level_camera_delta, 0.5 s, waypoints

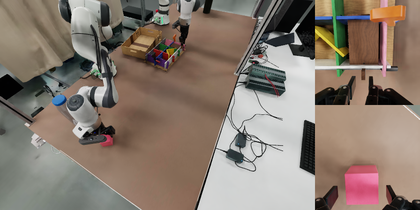R -331 791 339, 0 100 0, -99 0 -16, 87. L 219 739 1234, 2 100 0, 55 -1 83, 28. Camera 858, -2 81 59, 100 2 0

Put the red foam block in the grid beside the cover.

R499520501500500500501 L500500500500500500501
